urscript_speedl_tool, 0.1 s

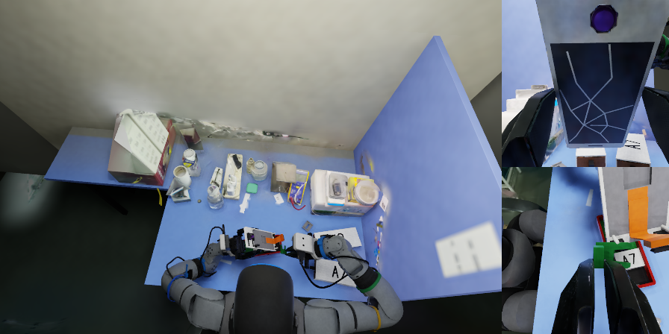R 135 846 165, -76 65 3, 9 7 99, 7. L 32 830 201, 84 -53 11, 13 0 -99, 64. Camera 1026, 1 87 50, 100 -2 0

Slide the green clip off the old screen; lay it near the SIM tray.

speedl(in_tool([-0.058, 0.004, 0.009, -0.08, -0.18, 0.10]), a=5) # right
rq_move(248) # right
speedl(in_tool([0.000, 0.000, 0.000, 0.00, 0.00, 0.00]), a=5) # left
rq_move(94) # left
